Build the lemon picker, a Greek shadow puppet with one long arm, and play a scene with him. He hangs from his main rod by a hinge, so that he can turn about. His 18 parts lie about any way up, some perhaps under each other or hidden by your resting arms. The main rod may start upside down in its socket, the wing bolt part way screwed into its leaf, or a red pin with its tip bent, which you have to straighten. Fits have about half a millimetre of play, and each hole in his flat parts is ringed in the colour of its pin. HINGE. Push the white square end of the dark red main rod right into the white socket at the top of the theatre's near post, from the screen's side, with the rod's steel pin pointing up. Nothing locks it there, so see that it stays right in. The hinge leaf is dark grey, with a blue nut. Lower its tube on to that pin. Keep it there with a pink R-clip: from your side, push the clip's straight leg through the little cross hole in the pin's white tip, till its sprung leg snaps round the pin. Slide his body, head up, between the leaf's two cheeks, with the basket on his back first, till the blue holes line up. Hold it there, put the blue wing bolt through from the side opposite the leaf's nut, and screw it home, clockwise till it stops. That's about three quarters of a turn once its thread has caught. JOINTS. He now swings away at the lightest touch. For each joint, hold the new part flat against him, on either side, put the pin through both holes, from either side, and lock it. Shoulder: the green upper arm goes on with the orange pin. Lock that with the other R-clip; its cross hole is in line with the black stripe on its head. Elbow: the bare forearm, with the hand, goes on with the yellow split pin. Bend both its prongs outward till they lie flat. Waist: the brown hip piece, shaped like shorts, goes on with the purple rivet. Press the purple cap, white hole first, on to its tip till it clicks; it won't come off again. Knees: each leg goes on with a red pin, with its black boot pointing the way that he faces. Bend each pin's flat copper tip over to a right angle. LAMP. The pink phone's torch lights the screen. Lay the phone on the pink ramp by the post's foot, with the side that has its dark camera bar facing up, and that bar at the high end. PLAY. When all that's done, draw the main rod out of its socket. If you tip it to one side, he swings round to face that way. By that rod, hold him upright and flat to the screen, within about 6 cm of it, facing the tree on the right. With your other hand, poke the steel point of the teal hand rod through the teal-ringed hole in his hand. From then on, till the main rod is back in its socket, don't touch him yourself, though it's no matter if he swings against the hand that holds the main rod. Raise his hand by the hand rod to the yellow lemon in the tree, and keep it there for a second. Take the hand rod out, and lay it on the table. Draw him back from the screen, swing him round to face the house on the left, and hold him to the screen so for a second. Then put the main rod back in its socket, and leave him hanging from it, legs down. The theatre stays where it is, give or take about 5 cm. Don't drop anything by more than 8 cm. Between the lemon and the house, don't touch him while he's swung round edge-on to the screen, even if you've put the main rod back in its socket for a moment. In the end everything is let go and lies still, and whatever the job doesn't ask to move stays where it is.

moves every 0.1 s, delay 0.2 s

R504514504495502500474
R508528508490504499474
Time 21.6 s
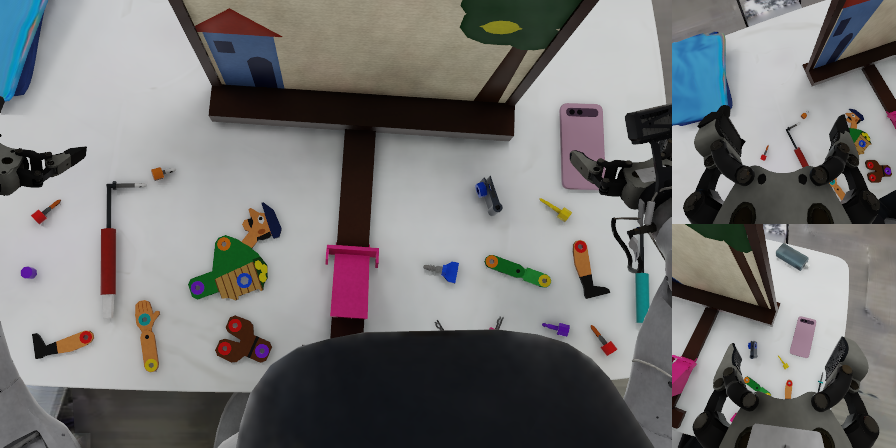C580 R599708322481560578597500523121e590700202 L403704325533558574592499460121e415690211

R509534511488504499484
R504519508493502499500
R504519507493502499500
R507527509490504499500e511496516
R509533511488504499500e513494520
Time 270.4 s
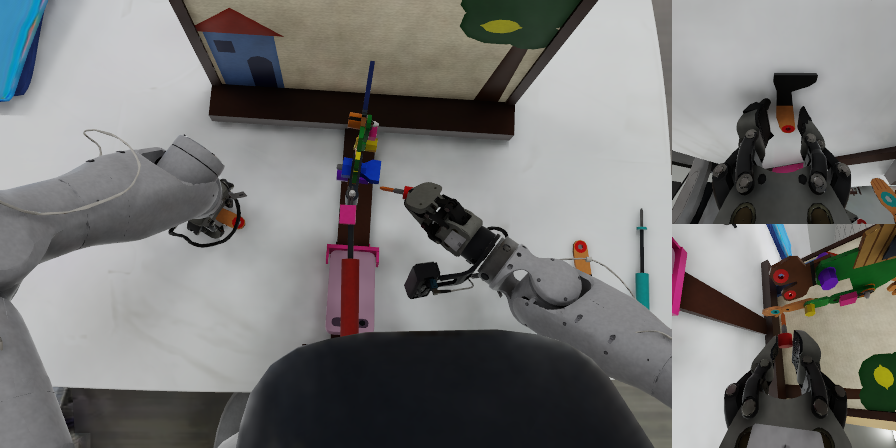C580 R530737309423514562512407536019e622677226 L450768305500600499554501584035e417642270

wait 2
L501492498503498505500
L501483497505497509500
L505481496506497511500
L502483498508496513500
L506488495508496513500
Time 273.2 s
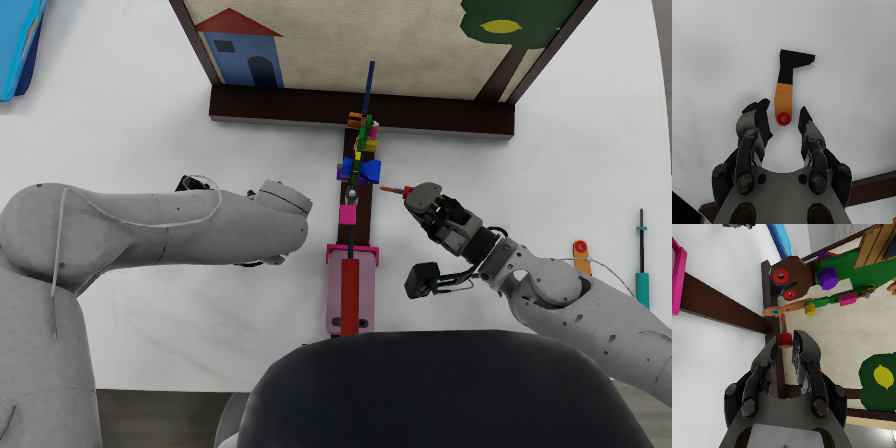C580 R530737309423514562512407536019e622677226 L456765303460590518542500591037e432649274

L499503499
L499503499499501500463
L499502500499500500463
L499500500500500500477
L500500499500500500478
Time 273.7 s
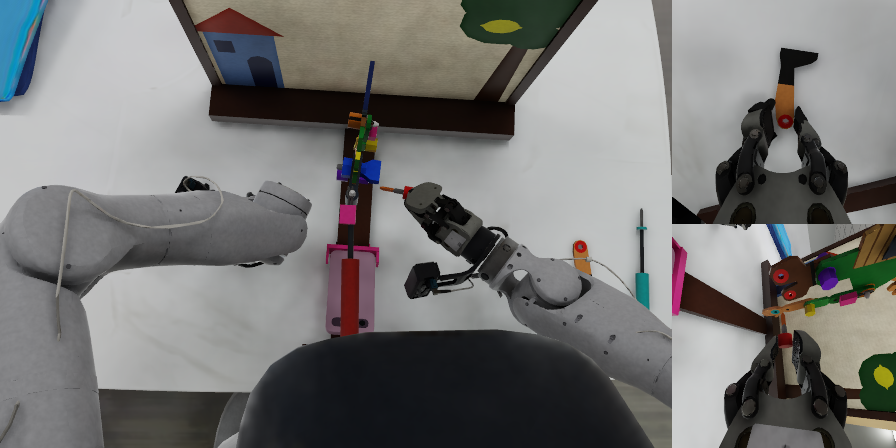C580 R530737309423514562512407536019e622677227 L455767303460590518542501591023e432650274

L500500499500500500478
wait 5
R488497509505497498490 L500490499
R476494517509493495490 L500479499
R473491519509493496490 L501476503
R485493511505496498490 L510480506500501491490
R495498503 L518483507499501483490
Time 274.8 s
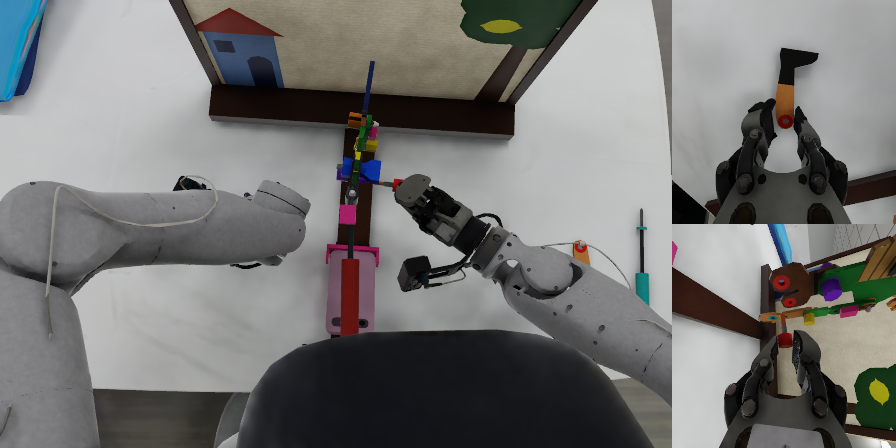C580 R525736313420513559506404529019e620678230 L455762302459590517542501591023e430646274

L519485510498500481490
L521488510498500481490
L520489510499501481490e475497489
L520489509499501481490e476500488
L520490507498500481490
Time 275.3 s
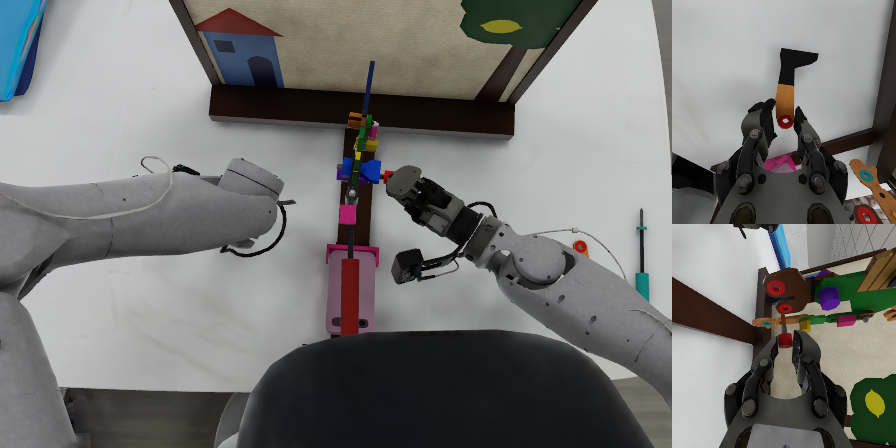C580 R523735314419512557504404526019e618679232 L464756305488598515542492590023e419640272

L520491507498500481490
L519491509498500481490
L518491510499500482490
L518490509499500482490
L518491508498500481490
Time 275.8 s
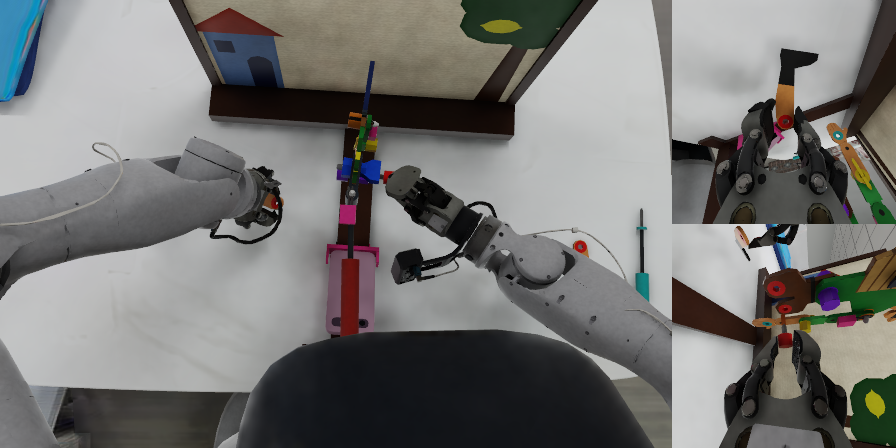C580 R523735314419512557504404526019e618679232 L475751308524596511539480590023e410640267

L517491510498500481490
L517491510498500482490
L518491509499500482490e499516494
L519492509499500482490e501519495
L519492508498500481490
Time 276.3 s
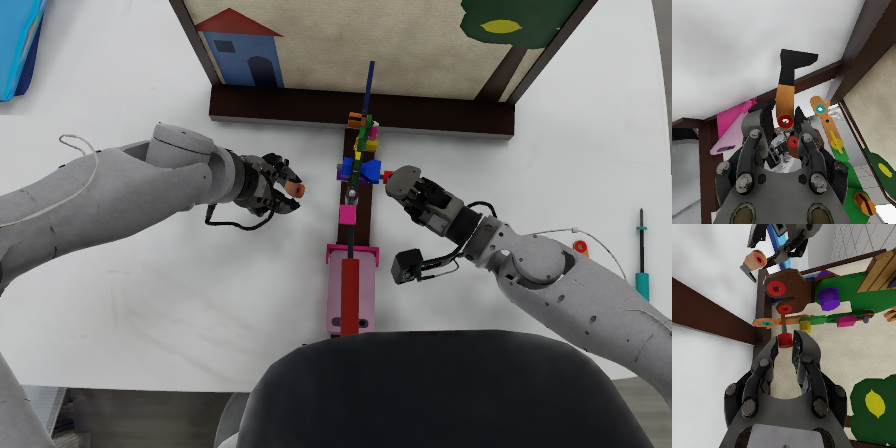C580 R522735314419512557504404526019e618679232 L486746312556582507531471590023e408643264

L519492509498501481490
L517493508498501483490
L514495507499500486490
L511496505499500489490
L506498503499500495490
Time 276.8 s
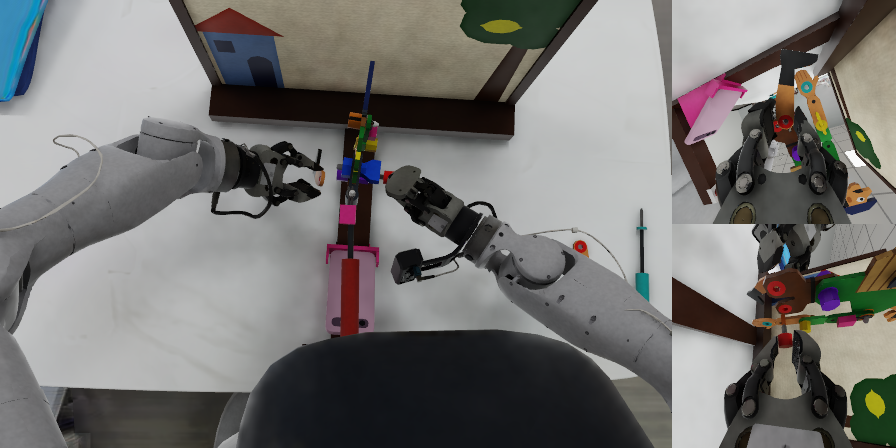C580 R522735314419512557504404526019e618679232 L495742315579561504522465591023e411651264

L506498504500500496490
L507497504500500494490
L507498503499500493490
L507497503499500494490
L507497503500500494490
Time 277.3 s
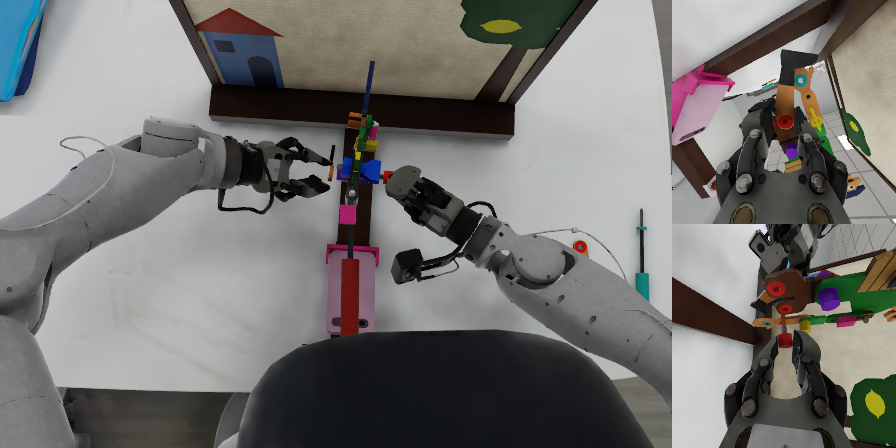C580 R522735314419512557504404526019e618679232 L500741317587549503517464592023e416656264

L507496504500500494490
L504499502500500497490
L502500502
hold
hold
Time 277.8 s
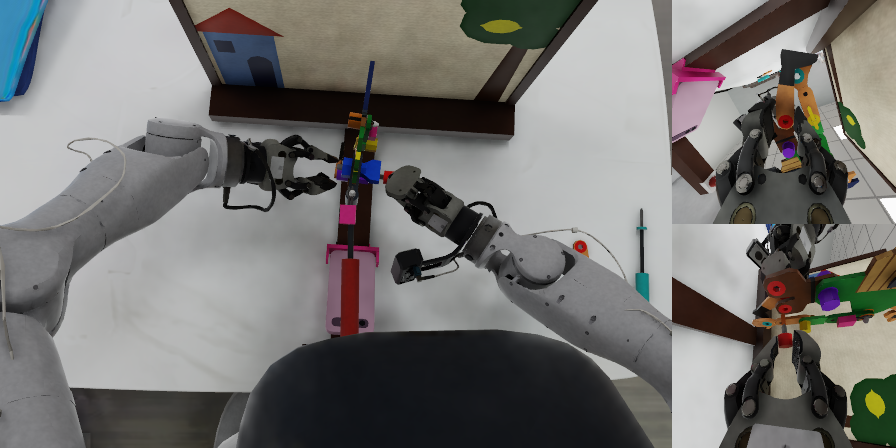C580 R522735314419512557504404526019e618679232 L503740318591541502515463592023e419659264

hold
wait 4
R498500501501501503490 L503500499499500499490
R496499501501502505490 L506501499
R496500500500502505490 L507501499500499499490
R498500500500501503490 L506501500
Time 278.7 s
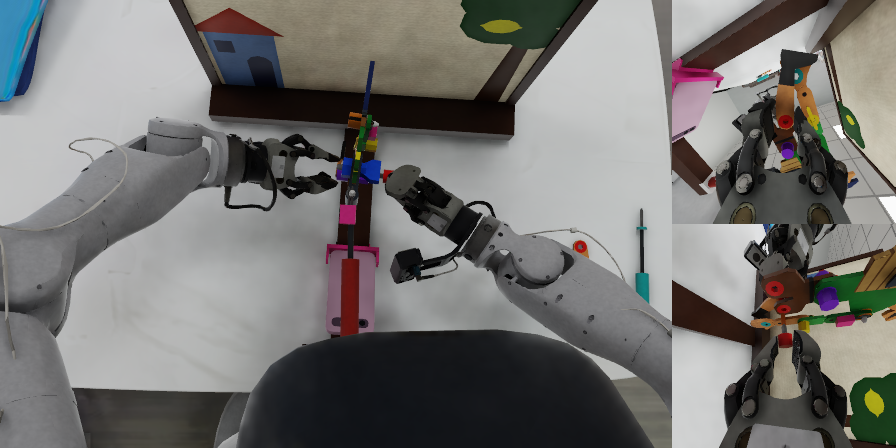C580 R522735315419510558506403525019e617680232 L504740318591540502514463592023e420660264

L506500499
L506500499
L506499499
L504499499
L502500500
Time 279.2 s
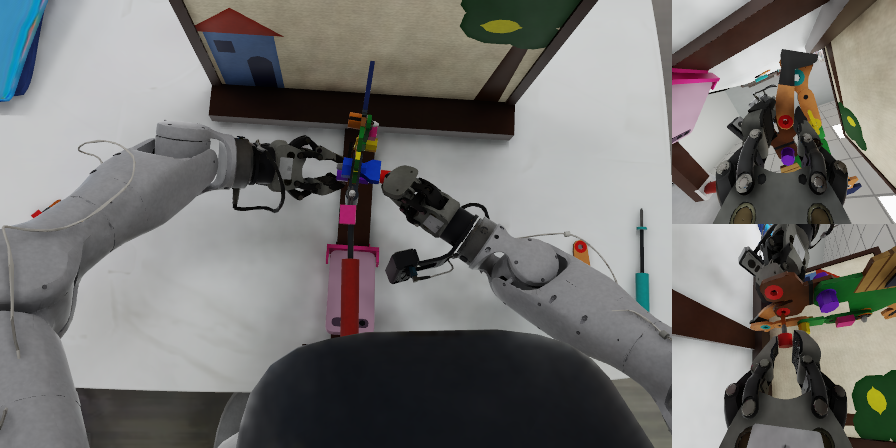C580 R521735315419507558510404525019e616681232 L506740318592540503513463592023e421661265

hold
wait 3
R498500501 L500499500
R496500501 L501499499
R495500501
R495500501
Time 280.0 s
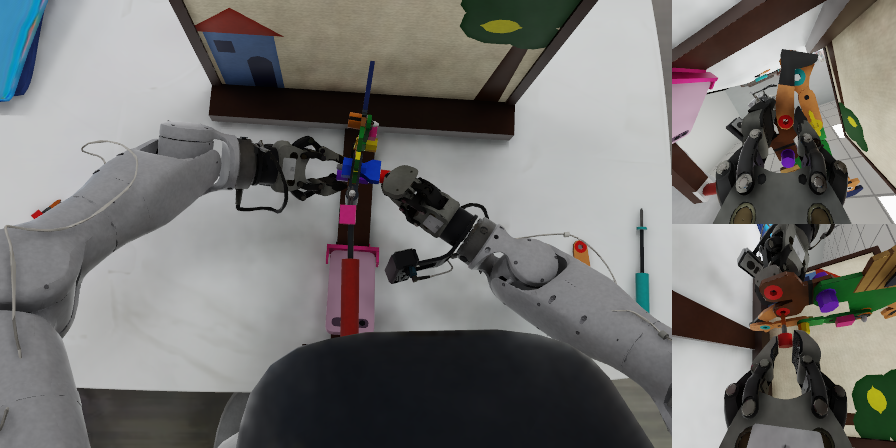C580 R521735315419507559510404525019e615681232 L507740317592540503513463592023e421661265

R495500501
R494500502
R493500502
R493500501
R492500501
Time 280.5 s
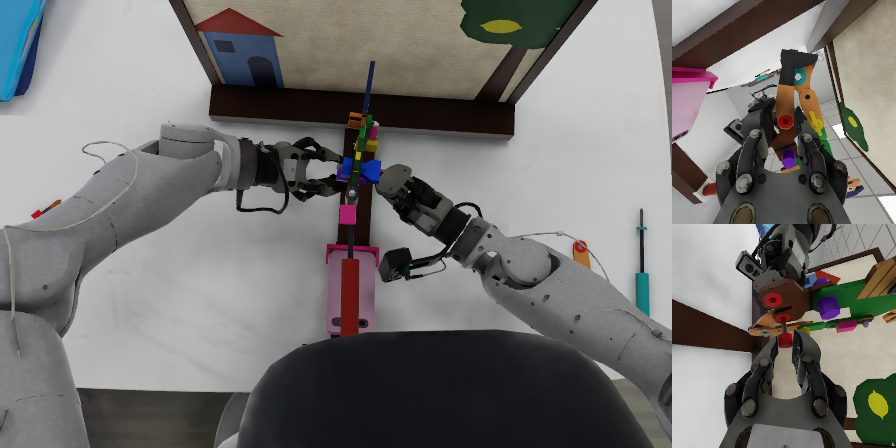C580 R518734315419506559511404525019e614682233 L508740317592540503513463592023e421661265

R492500502
R491500502
R492500502
R492500502
R492500502
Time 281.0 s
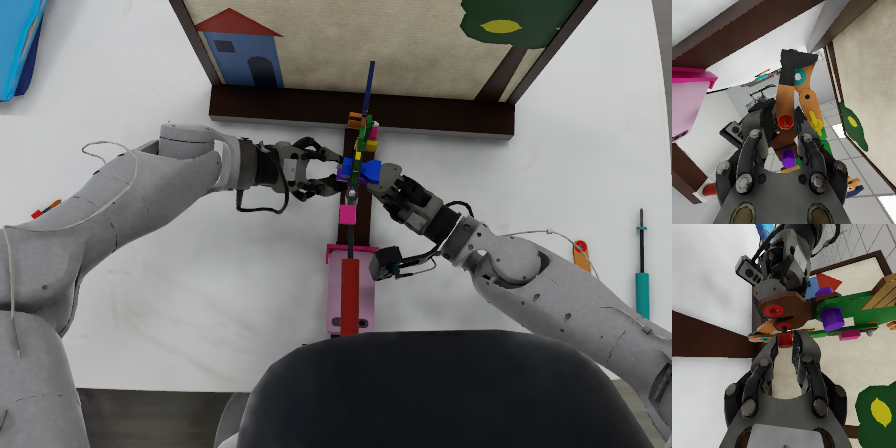C580 R515735316419507559511404525019e612683234 L508740317592540503513463592023e421661265

R494500501
R494499501
R494500502
R495500502
R497499501
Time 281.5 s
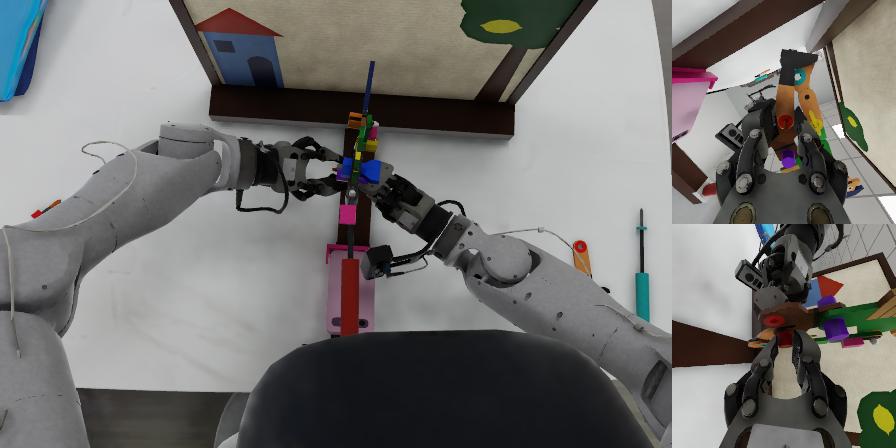C580 R511735316419507559511404525019e610684235 L507740317592540503513463592023e421661265

R498499500
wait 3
L501499500500501499514
L501499500500501499514
L501500499499500500511
L498501500
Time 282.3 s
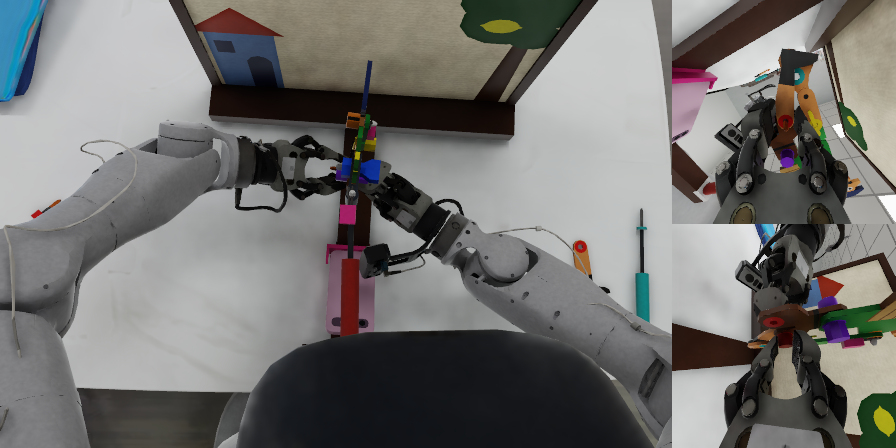C580 R511735317420507559510404525019e610684235 L507739318592539502514463592029e421661265

hold
hold
hold
L488496501
L477491500
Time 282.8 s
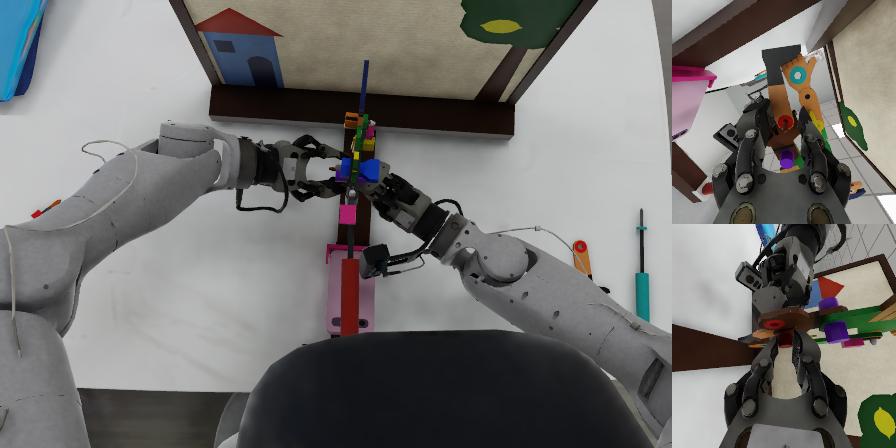C580 R510735317419507559510404525019e609684235 L508739317592539502513463592035e421660265

L474494509494501501500
L478498516487502501500
L495500515493500501465
L510502506499499501465
L517500498499500500478
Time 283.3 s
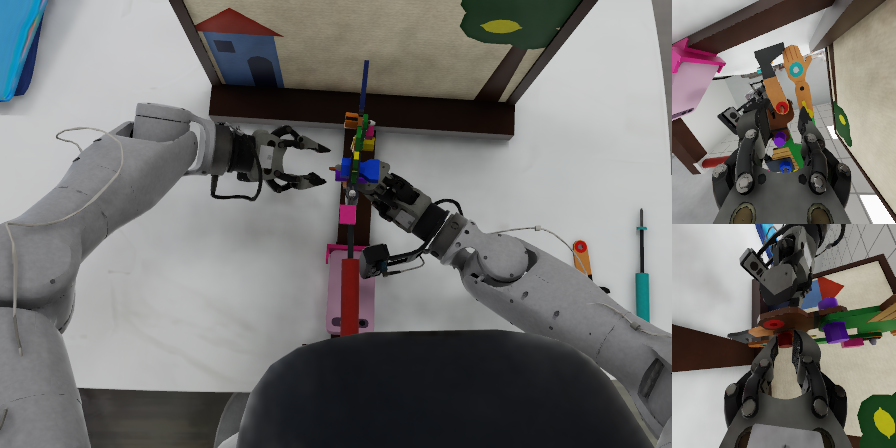C580 R510735317419507559510404525019e609684235 L499737320592539496515474595029e422659266

L517499496
L514499497
L513498496
L504499497
L495499498e496504496
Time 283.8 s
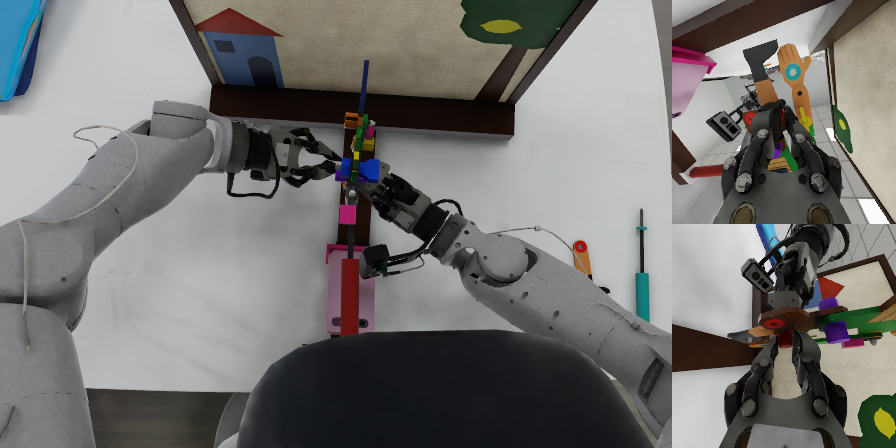C580 R510735316419507559510404525019e609684235 L506737320592540496515475596000e424660266

L490500496e492503495
L489501495
L493502492
L496502489
L500501488
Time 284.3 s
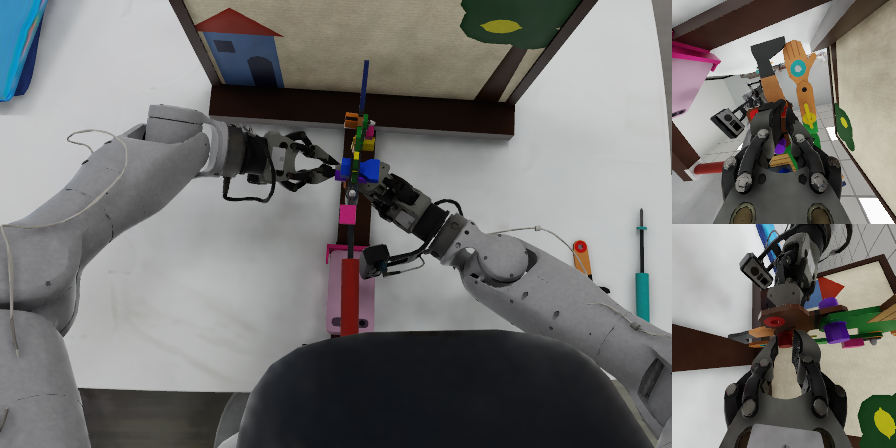C580 R510735316419507559510404525019e609684235 L503737318592539496515475596000e421660265

L502500490
L502500492
L504501494
L505500496
L504500497
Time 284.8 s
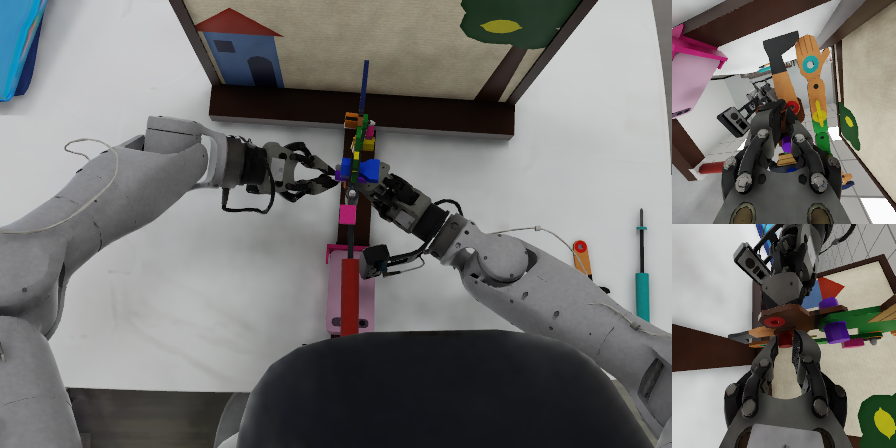C580 R510735316419507559510404525019e609684235 L503736314592539496515475596000e418659264

L505500498
L507499497
L507499497
L506499496
L505499496
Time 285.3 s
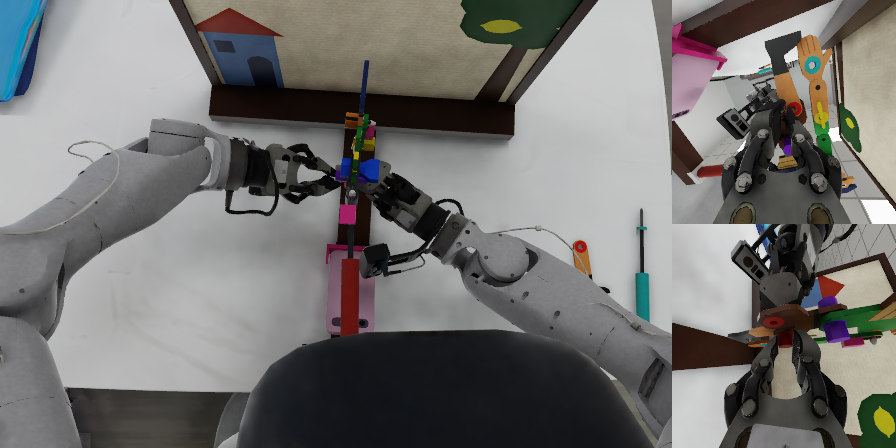C580 R511735317420507559510404525019e610684235 L504737313592540496515475596000e417659263

L505499496
R498500499 L505499496
R498500499 L505499496
R498500499 L505499496
R498500499 L505499496
R498500499 L505499496
R498500499 L505499496
R498500499 L505499496
R498500499 L505499496
R498500499 L505499496
R498500499500500501514 L499499497
R498500499500500501514 L493499498
R509500491499500500511 L480496500500502500500
R522501484 L468495502502502501500
R531505485494506500506 L462499503507505504535
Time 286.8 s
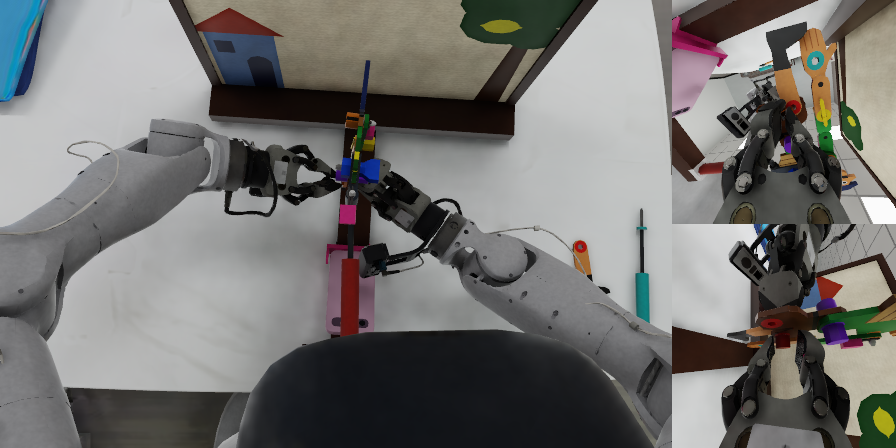C580 R511734316419506559511404525030e610684234 L504736312592539494516475595000e417659263

R532508488489511501506 L462505500510509506535
R520506491492507501500 L475504501507507504526
R519506493491508501500 L474505501508507504507
R524507495488511501500 L469507499511510506500e495498498
R517506494492507501500 L476506501507506505500e496499498
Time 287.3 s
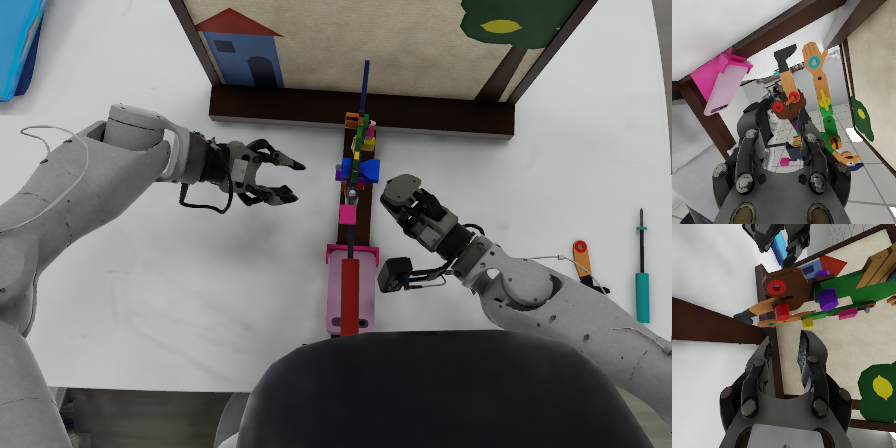C580 R522736311427512567516408534036e618680228 L488736312589545488529465589034e413655263

R518506494492508501500 L477503502507506503500
R524507494488512501500 L469506498510511505500
R517506494491507501500 L475505501507507505500
R517505494492507501500 L475504501508506504500
R523507494488511501500 L469506498511510505500
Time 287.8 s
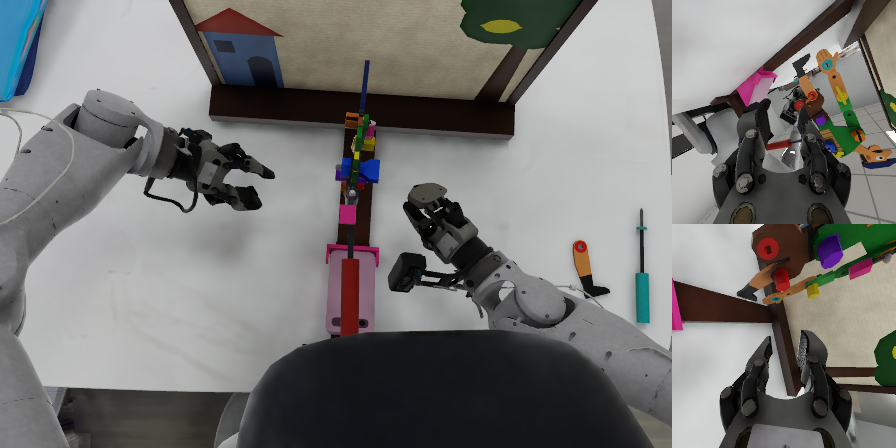C580 R532739309438524575525416547036e623677223 L474739311582554482547456577035e411653263

R517505494491508501500 L475505500507506504500
R517504495492508501500 L475504501507507504500
R524507494488511501500 L468507498510511506500
R517505495492507501500 L476505501507506505500
R517505495492508501500 L476504500507506504500e493499496
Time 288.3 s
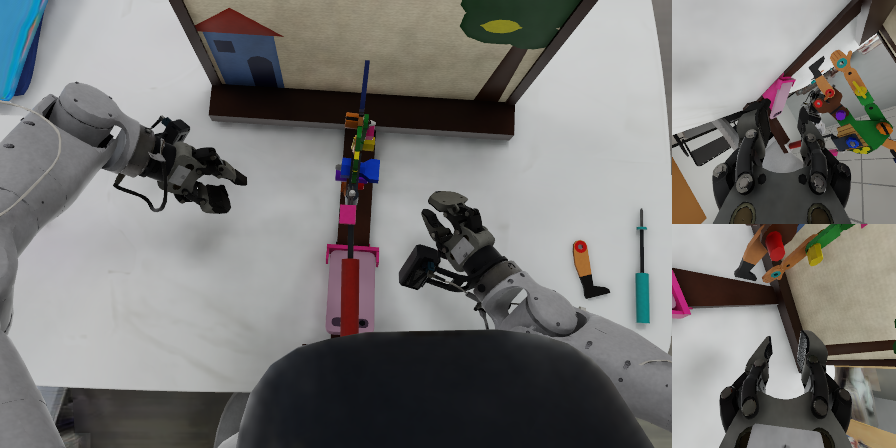C580 R542741307450536579536426556036e627674219 L462742309574563478561449560035e410651263

R523508493488511501500 L468506499511511505500
R517504495492507500500 L477503501507506503500
R518504495492508501500 L477503500507506504500
R524507493488512502500 L468506498510511505500
R518505495492508500500 L475504499507507504500
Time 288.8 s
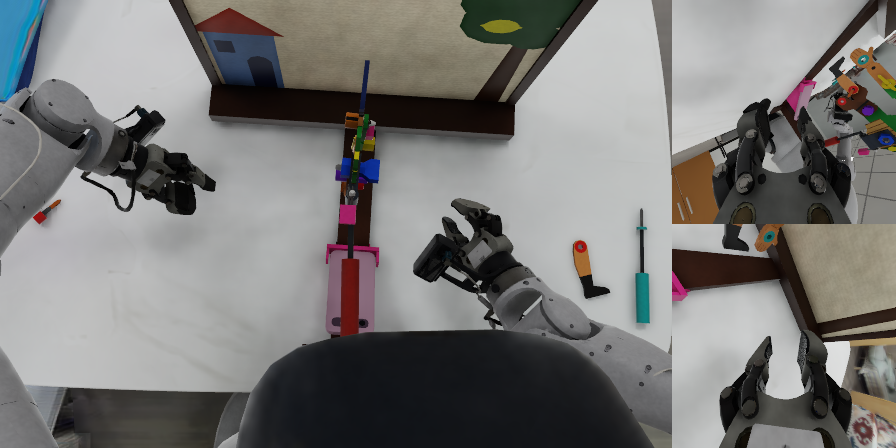C580 R550744304460547579545435561036e630670217 L450744309567571478572447545035e407649262

R517504496493507500500 L476504500507506504500
R523506494489511502500 L469506499511510505500
R518504496492508501500 L476504499507506504500
R518504496492508500500 L476504498507507504500
R523507493488511501500 L470506498510511505500
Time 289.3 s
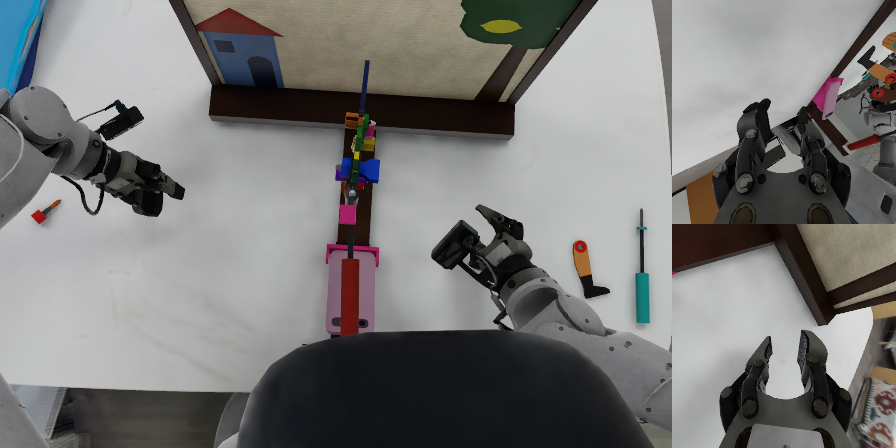C580 R560747301473561574559449563036e633666215 L435747308556580480583448522035e404646260

R517503496493507501500 L475504499507506504500
R518503497493508501500 L477503499507507504500
R523507493488511501500 L470505498510511505500
R518504496492508500500 L476504499507506504500e490499491
R518502498493508500500 L476504498507507504500e490500490
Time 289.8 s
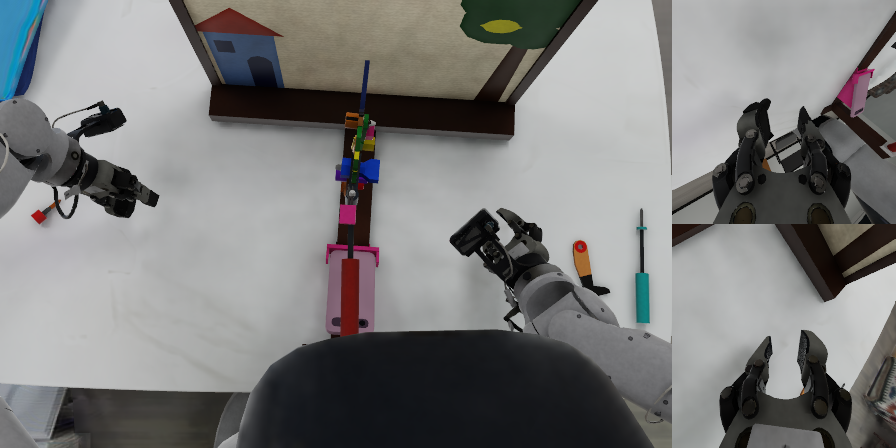C580 R569750298483573566570462560036e634663215 L423749307546587484588453500035e400643257

R523505495488511501500 L472505499511511504500
R518502499493508501500 L478503499507506503500
R519502499493508501500 L477504498506506503500
R525506494488511501500 L470506499510511504500
R521503499493508500500 L475504497507506504500
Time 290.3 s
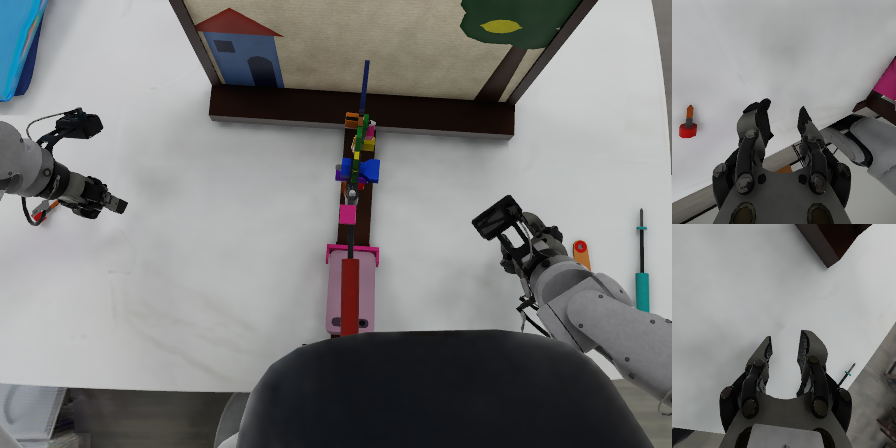C580 R577752296491583555580473554036e636661215 L410751306538592490590461480035e395642253

R520503499493508500500 L476503497507506504500
R524506494488512501500 L471505499511511505500
R520503499493508500500 L476504497507507504500
R520502500493508500500 L478504496506507503500
R524506494488511501500 L471505499510511504500
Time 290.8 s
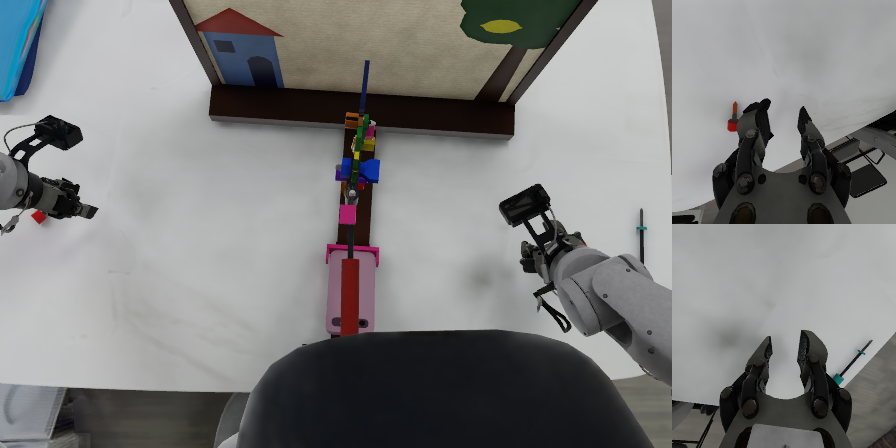C580 R587754292497592540588484544036e636659216 L396754306529596500588474460035e392640249

R519503499493508500500 L475504496507506504500e492503488
R518503499493508500500 L475505495506506504500e492504487
R522506494489511502500 L473505499510510504500
R519503499493509501500 L477504497507506503500
R516502500494507500500 L480503496505505503500
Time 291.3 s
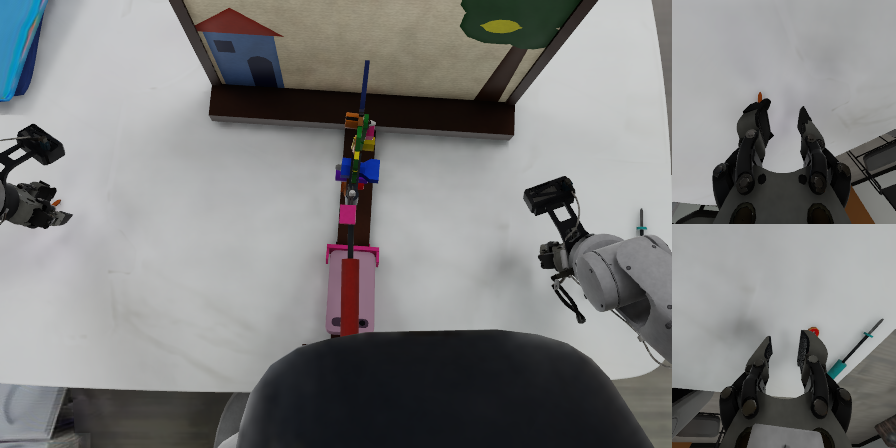C580 R595756290500597526594491533036e636659217 L386756305523597509582485445035e389641244

R515504497492508501500 L480504498507507503500
R516504498493508500500 L478504496506506503500
R512502499495506500500 L481504495504504503500
R511502499495505501500 L490502497
R511502499495505501500 L496501498
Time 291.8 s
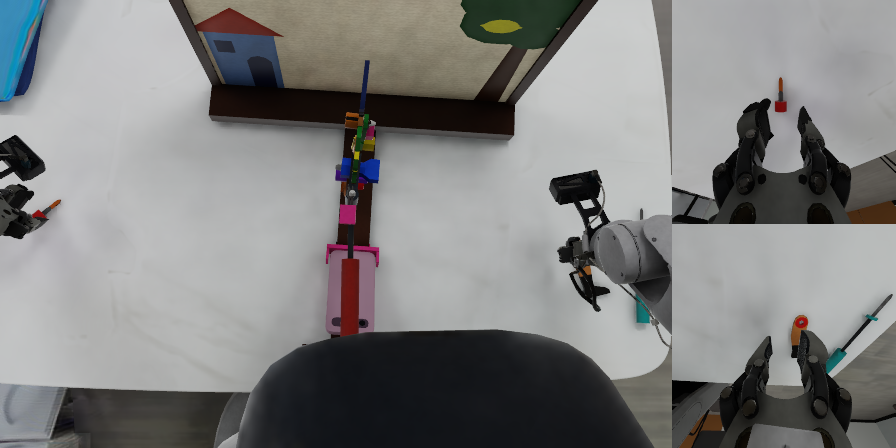C580 R603758288501599510598497519036e635660219 L374758304519596519574499432035e387642241

R510502499496505500500
R508502499496504500500
R508502498496504500500
R508502499497504500500
R508502499497504500500
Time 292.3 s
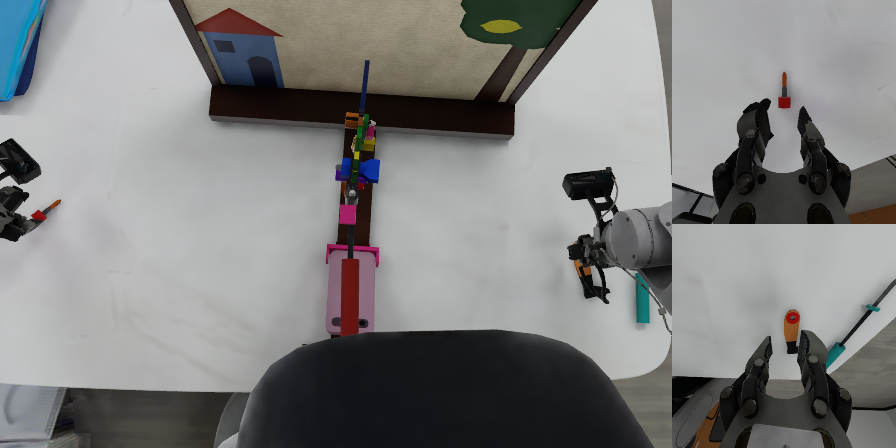C580 R607759286501600502599499512036e635661220 L373758304518596520573501432035e387642241

R506501500498502500500
R503500501
hold
hold
hold
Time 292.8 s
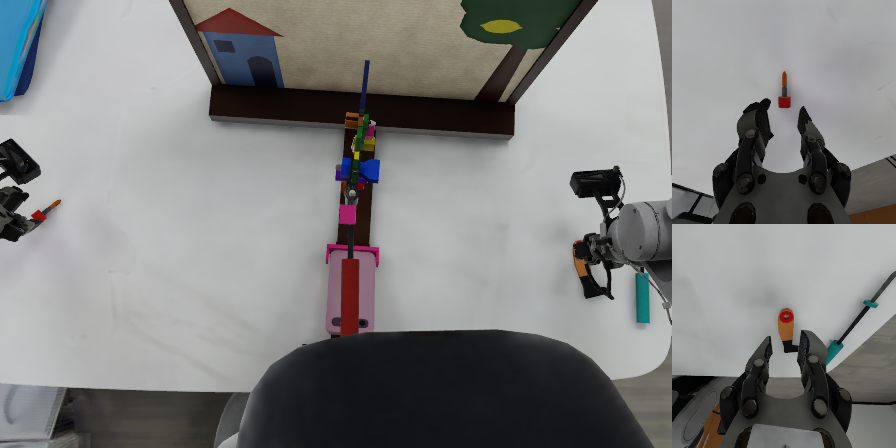C580 R610760286500600499600500508036e634661221 L373758304518596520573501432035e387642241

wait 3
R500507500 L501507501
R499512500500501500500 L502512502
R499514499 L503514501
R499512497 L502511501
R500507497 L501506500
R500506498 L501505500
R500508499 L500506500
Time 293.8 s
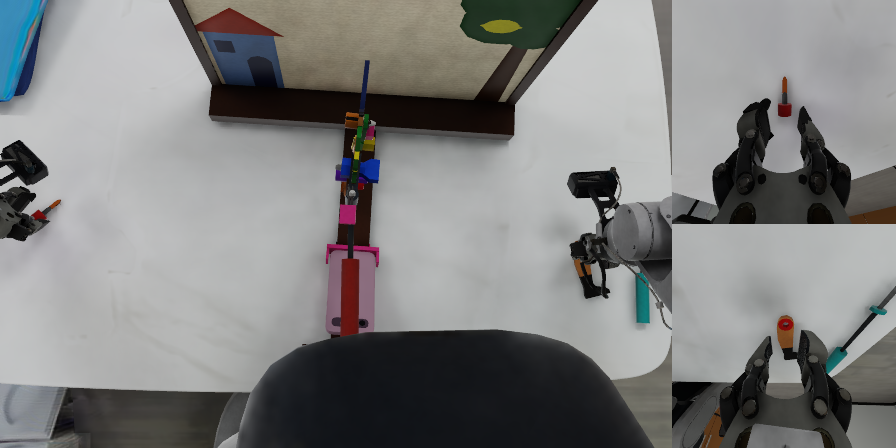C580 R610764287500600499600500507036e633664222 L373763305518596520573501432035e390646243

R499509498 L501507500
R499509498 L500507499
R500507497 L500505499
R500505497 L500503499
R500504498 L501503500
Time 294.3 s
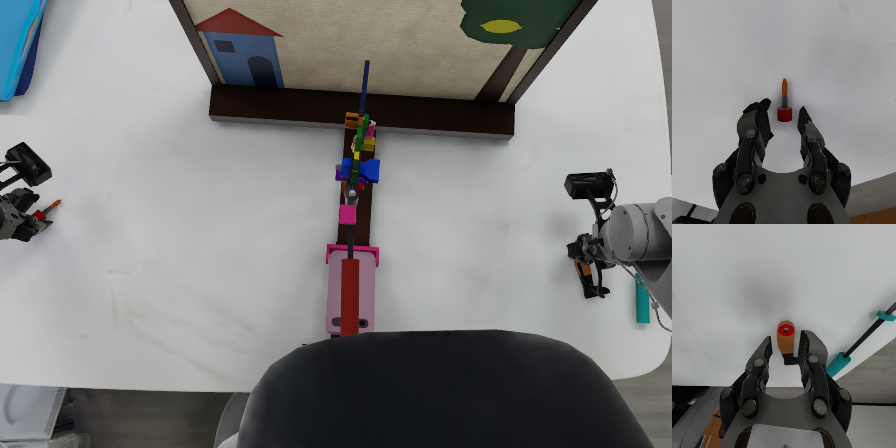C580 R610767287500600499600500507036e632665222 L373766305518596520573501432035e392649245

R500504498499500500463 L501502500500501500465
R500503498499500500463 L501501500500501500465
R500501498500500500477 L500500500500500500479
R500501499500500500478 L500500500500500500481
R500501499500500500478 L500500500500500500481
